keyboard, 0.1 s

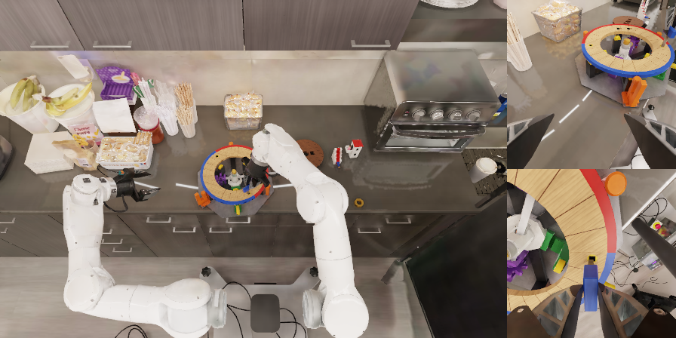R -25 1099 577, -29 93 -21, 62 1 -79, 12. L -393 1060 581, 62 61 49, 62 1 -79, 77. Camera 1234, 0 86 51, 100 1 0

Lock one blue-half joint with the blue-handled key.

R> d1 r2 x12
